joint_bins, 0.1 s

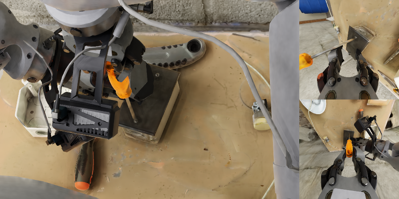R joints 36 -97 -49 -85 -74 -45 -19, 381 20 223, -1 3 -100, 13 99 3, 19. L joints 35 -67 -14 -55 153 4 46, 431 18 69, 1 -77 -63, 0 63 -77, 36. Camera -4 -180 979, 41 18 -89, 11 -98 -14

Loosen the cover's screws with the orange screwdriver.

129 127 127 130 129 129 126 0 128 128 128 128 128 128 128 80
